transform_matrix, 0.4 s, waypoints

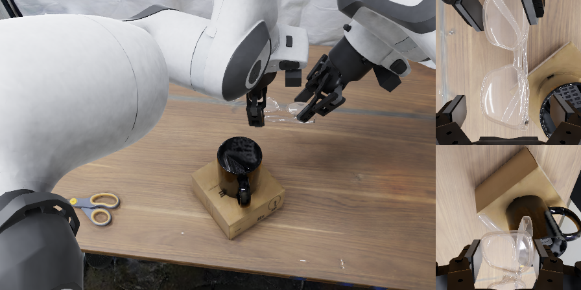R 552 -88 266, -20 50 -84, -98 -6 20, 44. L 543 -1 272, 18 -15 -97, -98 -2 -18, 76. Camera 23 24 878, 56 6 -82, 11 -99 0
right matrix: -0.050 -0.978 -0.201 0.552 -0.864 -0.058 0.500 -0.088 -0.500 0.199 -0.843 0.266; gripper: 0.044
left matrix: -0.012 -0.983 0.184 0.543 -0.989 -0.016 -0.148 -0.001 0.148 -0.184 -0.972 0.272; gripper: 0.076

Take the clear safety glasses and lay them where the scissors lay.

right matrix: -0.060 -0.978 -0.200 0.581 -0.871 -0.046 0.490 -0.156 -0.488 0.203 -0.849 0.253; gripper: 0.004
left matrix: -0.016 -0.981 0.191 0.544 -0.988 -0.014 -0.155 0.038 0.154 -0.191 -0.969 0.335
